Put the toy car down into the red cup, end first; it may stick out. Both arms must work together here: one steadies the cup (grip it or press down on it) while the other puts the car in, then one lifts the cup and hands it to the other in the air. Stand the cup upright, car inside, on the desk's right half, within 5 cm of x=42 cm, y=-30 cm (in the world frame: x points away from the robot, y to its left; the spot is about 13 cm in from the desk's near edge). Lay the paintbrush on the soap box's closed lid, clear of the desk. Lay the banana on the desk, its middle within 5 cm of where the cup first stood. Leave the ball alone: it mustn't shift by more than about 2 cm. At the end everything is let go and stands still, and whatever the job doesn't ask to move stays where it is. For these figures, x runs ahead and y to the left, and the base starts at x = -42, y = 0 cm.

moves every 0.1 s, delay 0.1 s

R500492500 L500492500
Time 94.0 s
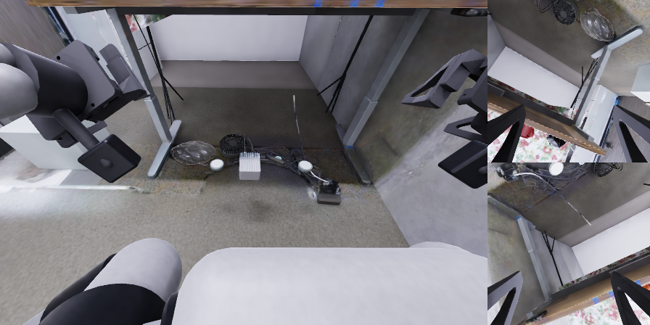C546 R577538317498564577414460531089e614564226 L449536318501560580415543469090e415565227

R500482500 L500485500
R501463500 L500466500
R503449499e515472536 L501452501e484471534
R501439499e514462539 L502441501e484463540
R500438500 L503440501
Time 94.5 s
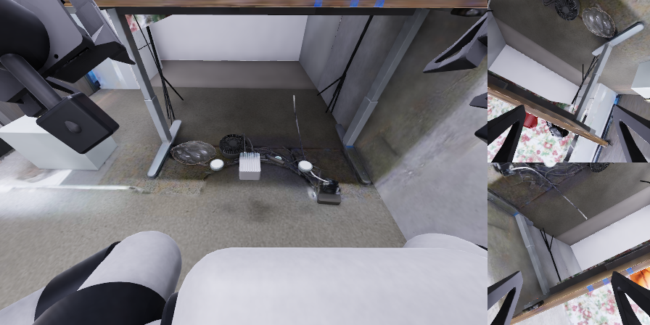C546 R577520317497563577414459530089e617555233 L449519318501561579416543468090e411556234

R499439501503499500500 L503438500
R499466501497500499500 L502465502
R503466504498501500500 L500469506495500500500
R503472501498502499500 L499479505496499500500
R504480499496502499500 L499483501
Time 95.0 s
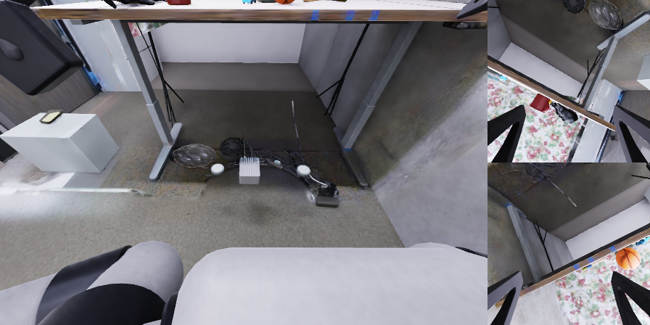C546 R577509317495560580414457527089e621547238 L452507317503559580416545470090e411547239

R503470499499501500500 L499472500
R505472499497502499500 L497472501
R504457500501501500500 L499457501
R503468498497502498500 L501472501
R502458500501501500500 L499459501502500499500
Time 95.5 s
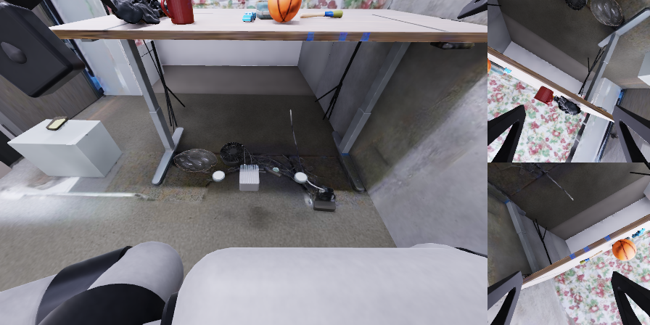C545 R577506316494561579414457527089e621545238 L451505316502559580416544470090e411545237

R503470499499501500500 L499471500499499501500
R504481498496502498500 L498482500
R504469499499501500500 L500471501
R503471498497502499500 L498473501
R503457500501501500500 L499457501
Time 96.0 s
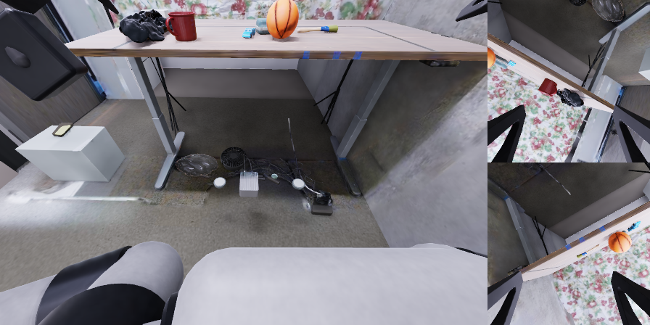C546 R576507319494561579414457526089e619545241 L449505318501560580416544469090e410545239

R502470500499501499500 L500472501
R503481498496502498500 L498482501
R503469499499501499500 L500471500
R504471498497502499500 L498473501
R503457500501501501500 L499458501
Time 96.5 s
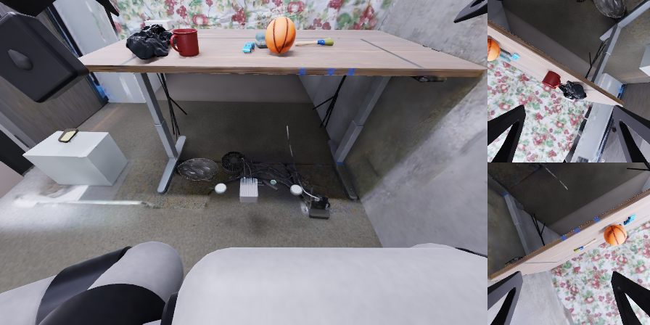C546 R579508318494561579414457526089e623546240 L452507316501559580416544468090e413547237

R503470499499502499500 L501472501
R503481498496502498500 L499482500
R503470499499501500500 L500471500
R504471498497502499500 L498472501
R503456500501501500500 L499458501
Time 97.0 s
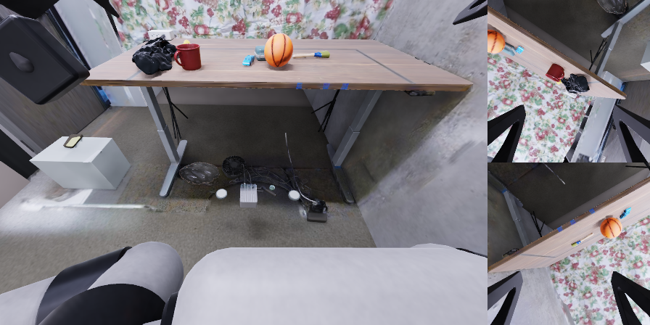C546 R578507320496561579414457529089e620544241 L451505321503560580415544470090e411545243

R502469499499501499500 L502472501
R503481498496502498500 L500482501
R504469499499501499500 L501472500
R504471499497502499500 L498472501
R503457500501501501500 L498458501
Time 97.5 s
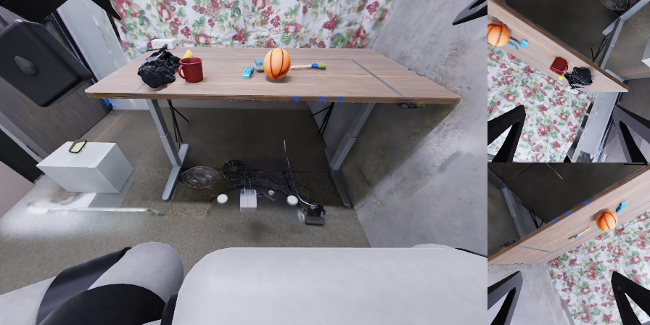C546 R579510317494561579414457527089e622547238 L452509316501560580416543468090e412548237

R502470498497502498500 L501472501
R503458499501501500500 L500458501
R503469499499501499500 L501471500
R504481498496502498500 L499482500
R503469499499501499500 L501472500
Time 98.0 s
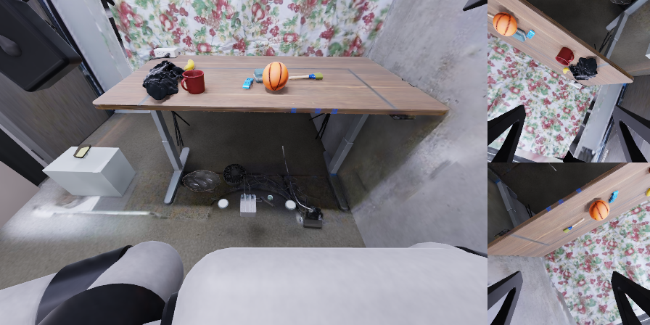C545 R578510321494561579414457527089e622547244 L452510320500560580415543468090e412547242

R504471498497502499500 L499473501
R503457500501501501500 L500457501
R502470499499502499500 L501471501
R503481498496502498500 L499482500
R504492498496502498500 L500496500
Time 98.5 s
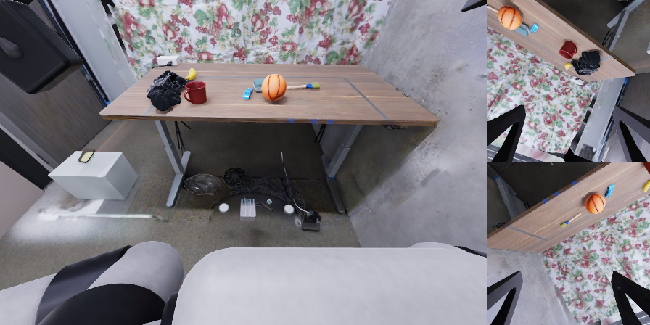C546 R578515318495561579414458527089e622553240 L453514317501560580415542469090e412554239

R504495498497502499500 L499497501
R504498498 L500498502
R504500498
R503500499
R502499499
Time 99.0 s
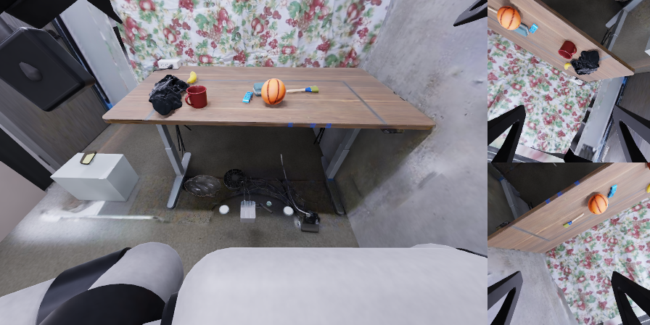C546 R577511315497562578414459530089e620547236 L451510316501560580415543469090e410548236

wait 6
B504502501
B509505502
B513507503
B516509503
B516510504
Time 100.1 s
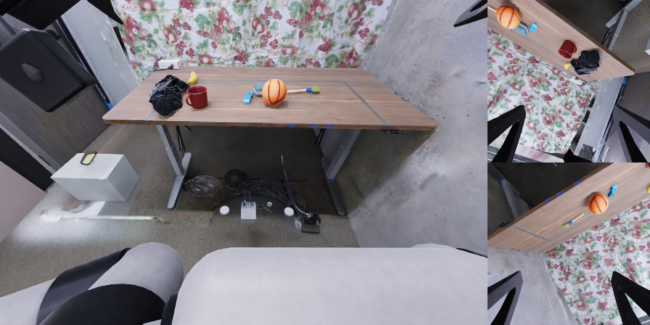C546 R581513320497562578414459530089e623549241 L454512321502560580415543470090e413550242

B516510504
B516510504
B517510504
B517510504
B517510504
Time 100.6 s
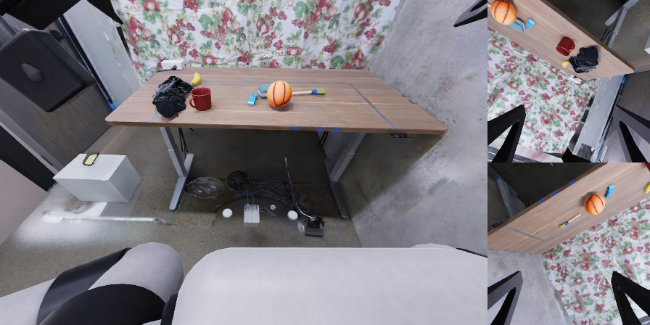C545 R577515318497562578414459530089e620551239 L451515319501560580415543469090e410553239

B517510504
B516510504
B516510504
B516510504
B517510504
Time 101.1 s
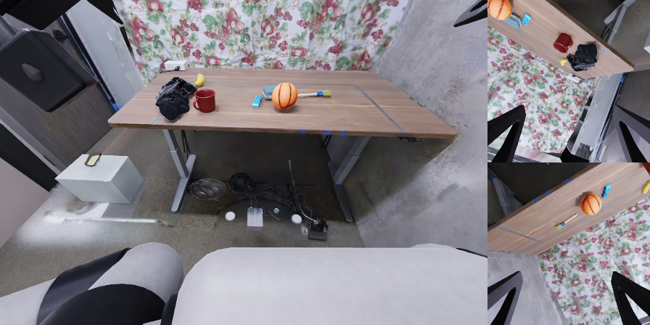C546 R577515316496562578414459529089e620551238 L450514316501560580415543469090e410552236

B517510504
B517510504
B517510504
B517510503
B517510503
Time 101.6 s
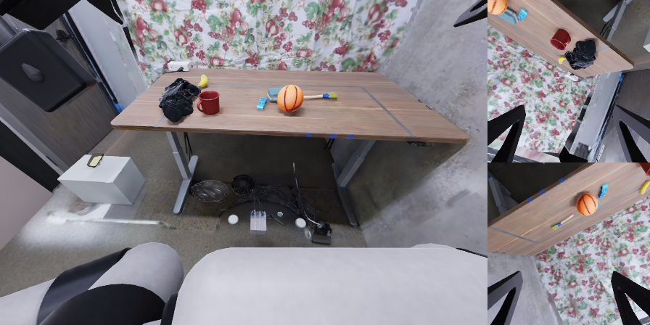C546 R577510318498562578414459531089e619546239 L451510320502560580415543470090e410548241

B517510504
B516510504
B516510504
B516510504
B517510504
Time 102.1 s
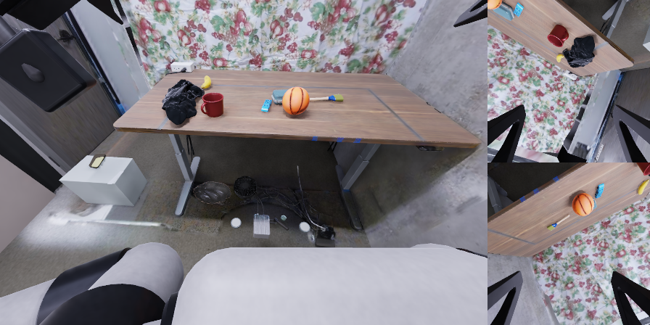C546 R576516319496562578414459529089e619552241 L449515319501560580415543468090e409553239

B517510504
B517510504
B517510504
B517510504
B516510504
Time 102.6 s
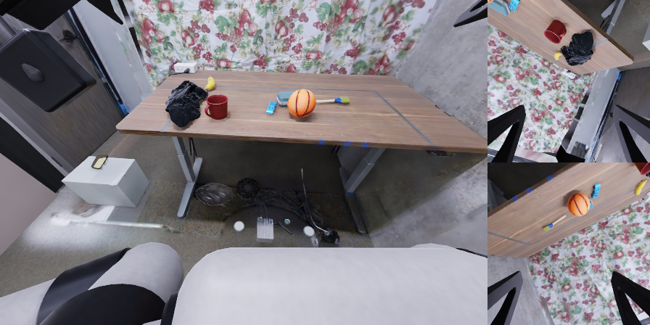C546 R578513317497562578414459530089e620548239 L451512318501560580415543469090e411550238

B516510504
B516510504
B517510504
B517510504
B517511504
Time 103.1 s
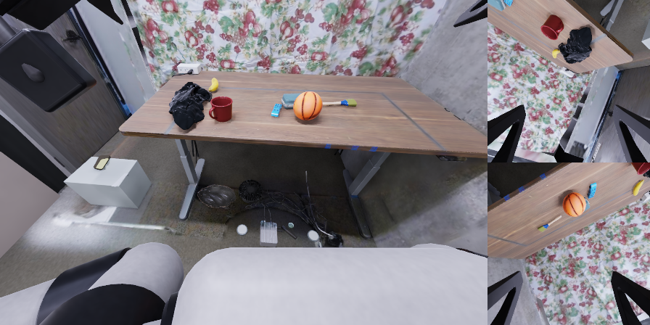C546 R576514316496562578414459529089e619550238 L450513317501560580415543469090e410551236

B517511503
B517510503
B517510504
B517510504
B516510504
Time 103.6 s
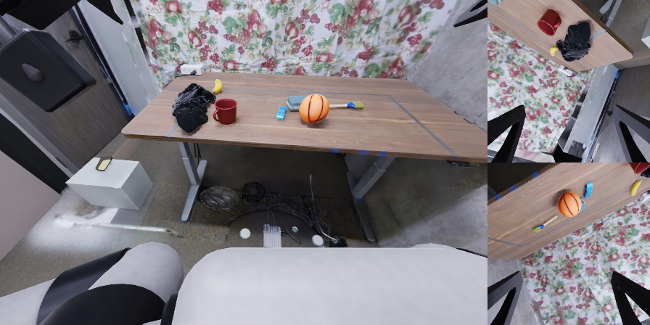C547 R579508317496562578414459529089e622544239 L452508316500560580415543468090e413546236

B516510504
B516510504
B517510504
B517510504
B517510504
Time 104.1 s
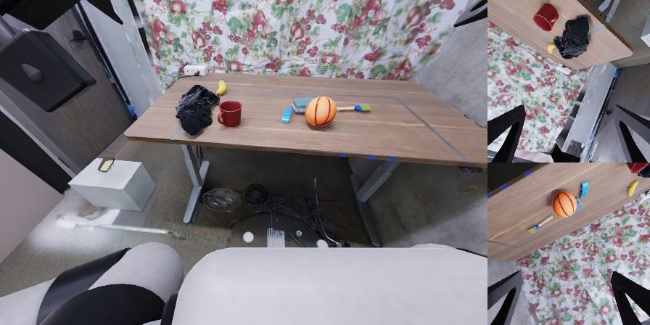C546 R577513317496562578414459529089e620548239 L450512317501560580415543469090e410550237

B517510504
B517510504
B517510504
B517510504
B517510504
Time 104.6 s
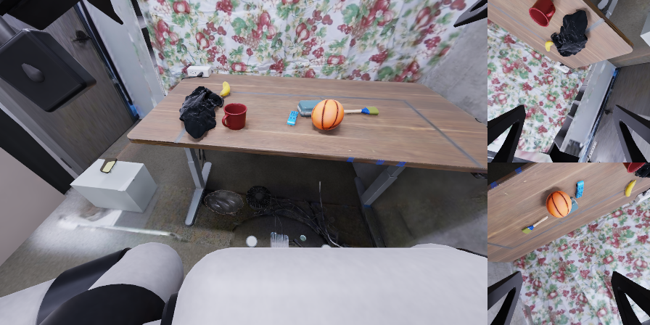C546 R578512316497562578414459530089e621548238 L452512317501560580415543469090e411550237

B516510504
B516510504
B516510504
B517510504
B517510503
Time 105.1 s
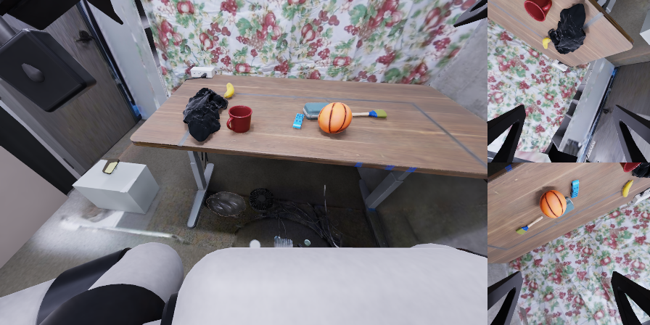C545 R577510316497562578414459530089e619546237 L451510317501560580415543469090e410548237

B517510503
B517510504
B517510504
B517510504
B517510504
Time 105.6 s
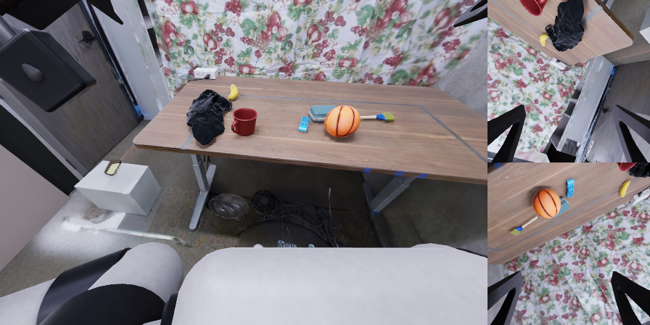C546 R575515318496562578414459529089e618551239 L448514318501560580415543469090e408552238

B517510504
B516510504
B516510504
B516510504
B517510504
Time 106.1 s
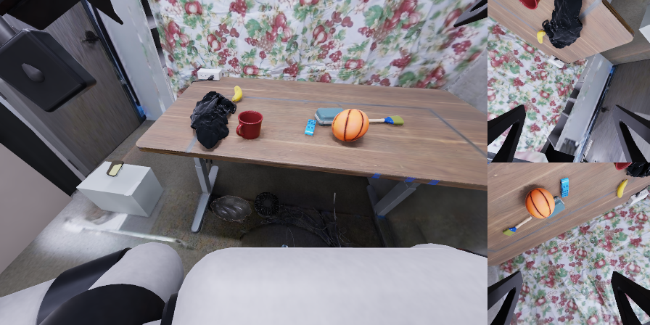C546 R576511319497562578414459530089e618547240 L450511320502560580415543469090e409548240

B517510504
B517510504
B517510504
B517510504
B517510504
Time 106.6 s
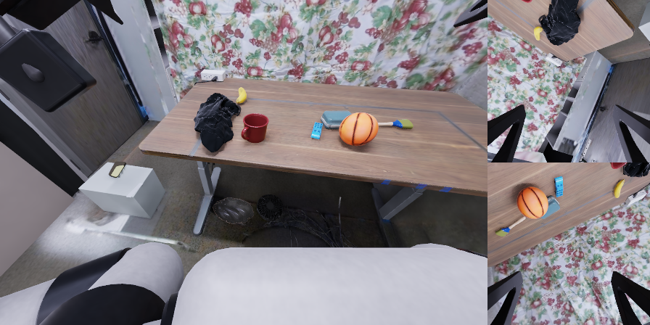C546 R575513317496562578414459529089e618549239 L449513317500560580415543468090e409551236

B517510504
B517510504
B516510504
B516510503
B516510504
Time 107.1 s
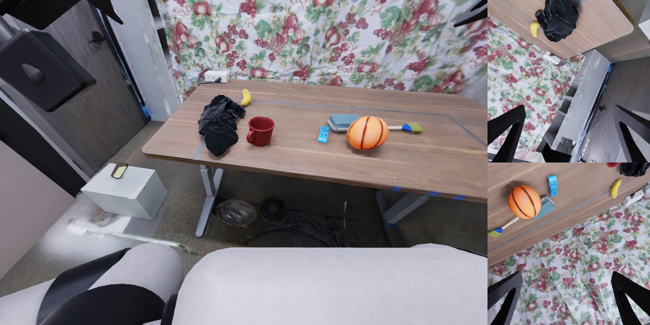C545 R578513318496562578414459529089e620549239 L451512318501560580415543469090e411550238

B517510504
B517510504
B517510504
B517510504
B513508502
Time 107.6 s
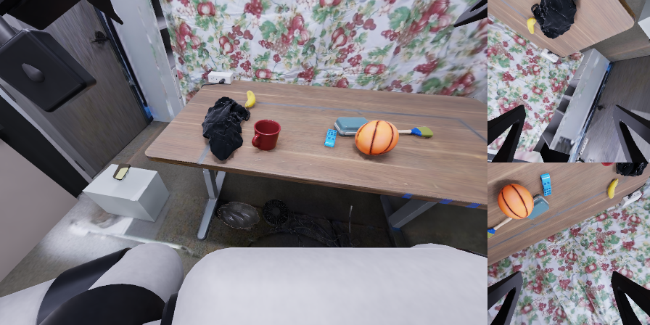C546 R577511317497562578414459530089e620547237 L450511317501560580415543469090e410549237

B508505501
B504503501
hold
hold
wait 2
R498502506499501499471 L503504502500502501460
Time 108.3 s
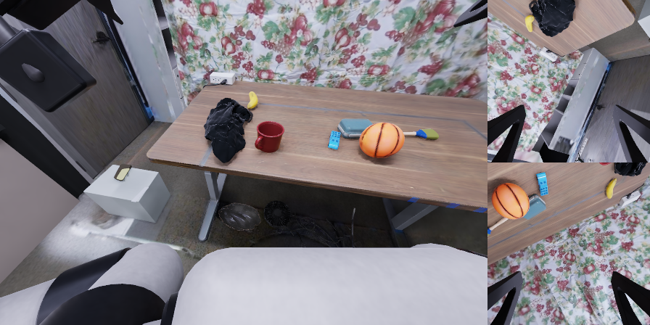C545 R579508321497562578414459530089e621544243 L452508321501560580415543469090e411546241

R496505511498501498471 L507508504500505502460
R490509522496500497483 L513516509499509504467
R485512530495500497500 L517521512499511505488
R483511529495499498500 L517521511500511505500
R482512528496498499500 L518521511500511505500
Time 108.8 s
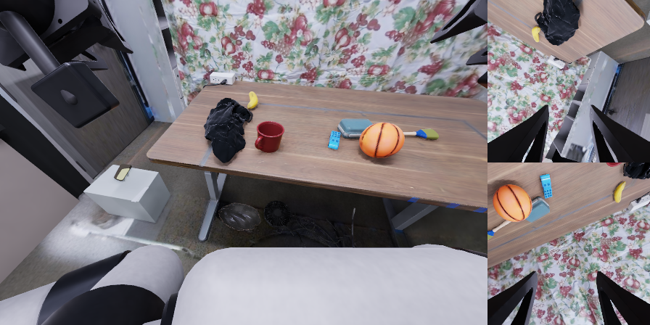C545 R576514330503569573413466535059e621539248 L458516326509561579410539481042e411547242

R482513531497498499500 L519522512500512505500e497502510
R481513531497498500500 L520523512499513506500e497501512
R482516528497496501500e502483513 L521512509503513507500
R484521527498496501500e502486510 L520511511504513506500
R482512524502494503500 L519521511500512506500
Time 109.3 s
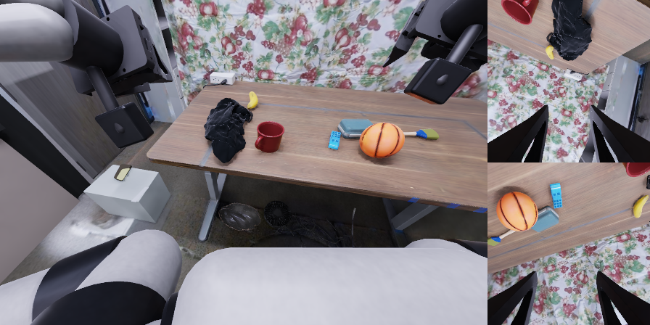C545 R575529342514579559413482545059e622533256 L467527333520562576405531500042e410546245

R479507521505492505500 L520522510499513506500
R481520524502492507500 L520521511500513505500
R484532528500492506500 L520524511499513506500
R487546533498493505500 L520523510499513506500
R489560538496493504500 L520523511499513506500
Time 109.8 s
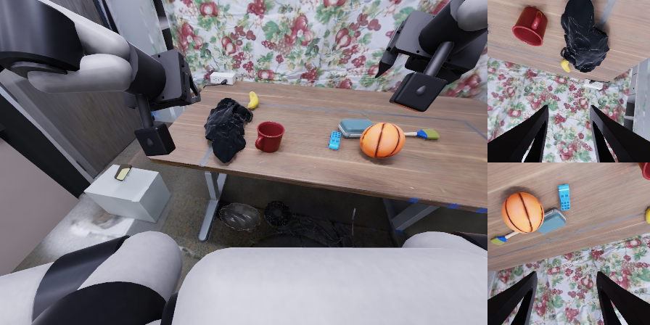C545 R576529343517578560413484546059e622532257 L476537339529564571405523519042e409543249

R489559538496493504500 L514515505499508504500
R489560537496493504500 L506506500499503503500
R489560537496493504500 L501500498
R493571537493494502500 L508508503500506503500
R489561529494493504500 L515517508500511504500
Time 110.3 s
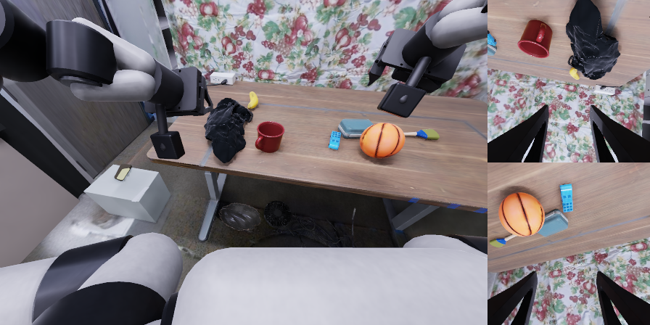C545 R579543351521582554413490549059e622532259 L480542341533566568406519527042e409539254

R484541522498492505500 L520525511499513506500
R483529520500492506500e500492508 L520525510499513506500
R484529521500493507500e500491509 L521524510499513506500
R483528521501493506500 L521523511499512505500
R483525522502493506500 L520522512499512505500
